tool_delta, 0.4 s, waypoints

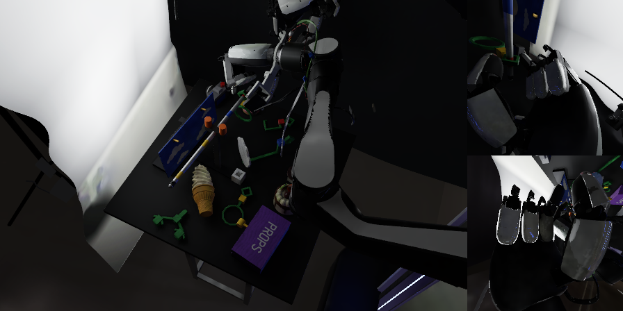R 148 629 734, -12 82 -56, 98 1 -19, 17, tips 36 92 69, 38 50 74, 22 74 7, 37 72 -7, 50 71 -23. L 28 671 598, -9 99 6, -84 -11 53, 29, tips 24 -98 78, 24 -42 80, 19 -76 9, 34 -74 0, 49 -77 -18. Camera 832, 0 84 54, 100 0 0

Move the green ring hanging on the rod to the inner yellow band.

R500500500500500500504t500500500i500500500 L426501494502491500486t500500500
